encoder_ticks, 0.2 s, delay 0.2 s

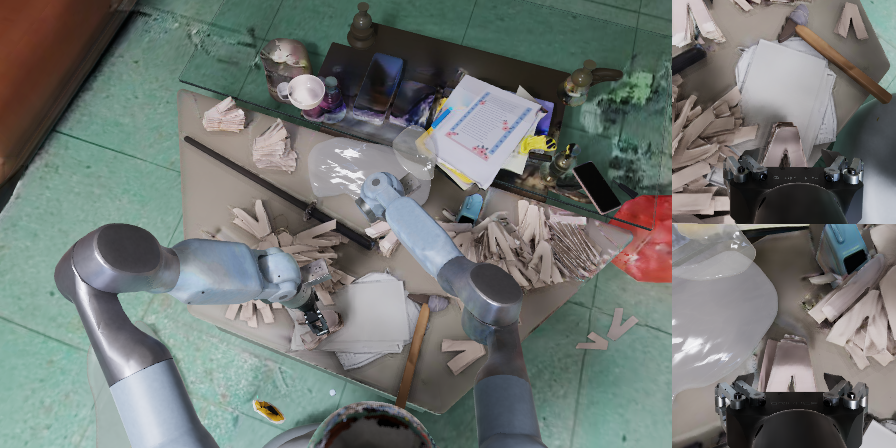R joints 7 86 -56 34 148 -1 69, 662 -108 62, 19 -18 -97, -78 -63 -3, 91. L joints -45 -62 114 -103 -93 26 7, 390 72 124, -1 -29 -96, -93 -35 12, 84. Camera 44 35 1409, 42 1 -91, 3 -100 0
2128,3031,1415,2437,3730,2038,2830,91,1534,1348,3348,879,987,2341,2123,84

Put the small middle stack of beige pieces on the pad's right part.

2125,3029,1414,2439,3729,2041,2827,45,1527,1342,3355,879,987,2339,2125,85
